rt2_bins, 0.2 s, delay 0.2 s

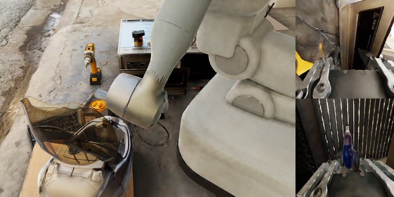R 302 -170 76, 18 -12 -98, 61 -77 21, 32. L 310 14 94, 55 -68 -49, 31 -38 87, 62. Camera -210 729 795, 45 -62 -65, -81 -58 0

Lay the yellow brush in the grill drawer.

0 128 128 128 128 128 128 136 119 132 128 149 147 128 124
